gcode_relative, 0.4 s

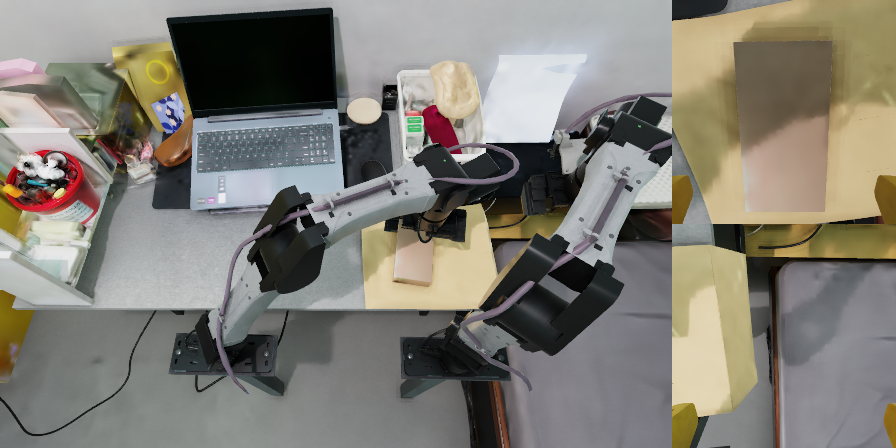R 240 -407 206, 20 -14 -97, 0 -99 14, 94. L 234 -166 121, 20 -2 -98, -14 -99 -1, 94. Camera -139 -17 857, 46 3 -89, 2 -100 -2

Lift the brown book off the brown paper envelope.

T2 G91 G1 X-4.6 Y3.4 Z-49.9 A0.8 B0.3 C0.0 S94.0
